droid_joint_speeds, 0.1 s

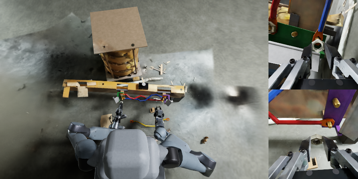R joints -85 38 -7 117 42 2 49, 380 -273 238, 86 -11 -50, -7 -99 9, 25. L joints 33 -55 81 -84 -10 28 -80, 423 79 224, 97 -24 0, -7 -28 -96, 25. Camera 57 -22 1546, 36 -2 -93, -2 -100 1

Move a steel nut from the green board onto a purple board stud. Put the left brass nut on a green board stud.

[0.17, -0.01, -0.02, -0.20, -0.17, -0.23, 0.09, 0.89, 0.26, 0.08, -0.44, 0.02, 0.52, 0.06, 0.34, 0.89]
